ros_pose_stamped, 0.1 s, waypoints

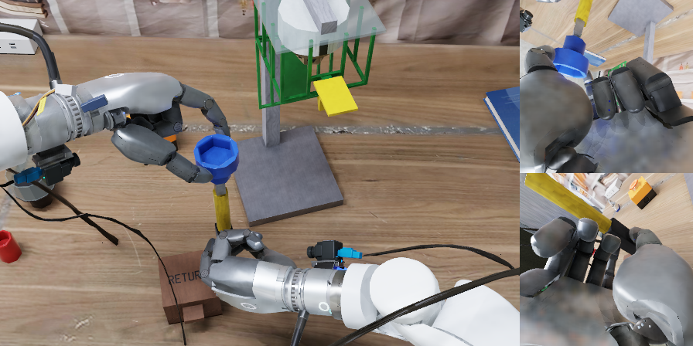R 432 84 159, 90 39 -20, 39 -92 -4, 19, tips -45 -145 237, -46 -176 237, -11 -127 172, 11 -127 167, 23 -134 139. L 431 94 343, -10 -49 -87, 98 -20 0, 47, tips -76 137 221, -77 198 222, -32 148 128, -13 150 125, 2 166 111. Camera -5 -6 892, 60 6 -80, 7 -100 -2
right_pose: {position: {x: 0.4316, y: 0.0838, z: 0.1591}, orientation: {x: -0.762, y: -0.143, z: -0.615, w: 0.142}}
right_gripper: {position: 0.0190}
right_thumb: {thumb_x: -0.0449, thumb_y: -0.1453, thumb_z: 0.2368}
right_index: {index_x: -0.0455, index_y: -0.1757, index_z: 0.2373}
right_middle: {middle_x: -0.0108, middle_y: -0.1274, middle_z: 0.1724}
right_ring: {ring_x: 0.0107, ring_y: -0.1266, ring_z: 0.1666}
right_little: {little_x: 0.0228, little_y: -0.1341, little_z: 0.1395}
left_pose: {position: {x: 0.4310, y: 0.0938, z: 0.3432}, orientation: {x: 0.748, y: 0.611, z: -0.201, w: 0.163}}
left_gripper: {position: 0.0473}
left_thumb: {thumb_x: -0.0763, thumb_y: 0.1370, thumb_z: 0.2208}
left_index: {index_x: -0.0775, index_y: 0.1984, index_z: 0.2217}
left_middle: {middle_x: -0.0322, middle_y: 0.1484, middle_z: 0.1275}
left_ring: {ring_x: -0.0128, ring_y: 0.1504, ring_z: 0.1251}
left_little: {little_x: 0.0019, little_y: 0.1659, little_z: 0.1114}

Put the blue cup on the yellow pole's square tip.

right_pose: {position: {x: 0.4305, y: 0.0840, z: 0.1588}, orientation: {x: -0.762, y: -0.143, z: -0.615, w: 0.142}}
right_gripper: {position: 0.0000}
right_thumb: {thumb_x: -0.0452, thumb_y: -0.1447, thumb_z: 0.2370}
right_index: {index_x: -0.0451, index_y: -0.1746, index_z: 0.2370}
left_pose: {position: {x: 0.4305, y: 0.0935, z: 0.3346}, orientation: {x: 0.738, y: 0.624, z: -0.198, w: 0.167}}
left_gripper: {position: 0.0291}
left_index: {index_x: -0.0774, index_y: 0.1983, index_z: 0.2218}
